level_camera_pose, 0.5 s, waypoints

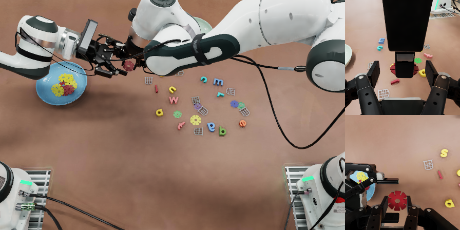R -143 890 598, -34 94 8, 92 35 -21, 39. L -148 898 602, 92 34 -19, -20 0 -98, 70. Camera 1083, 0 91 42, 100 0 0
R464722400466594508592535479039 L463725401592534481480500402070

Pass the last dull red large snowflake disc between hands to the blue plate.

R464723400467594507592534481000 L463725401592535481480500402070
